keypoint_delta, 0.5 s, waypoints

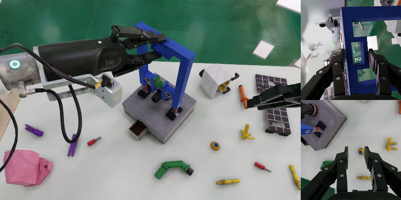R 261 428 220, -36 90 27, 93 37 -1, 29. L 9 307 309, 88 24 41, -21 97 -10, 42. Camera 651, -3 87 49, 100 3 0

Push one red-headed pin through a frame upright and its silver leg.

R500500500496498500505502500 L494508498506481502498509499
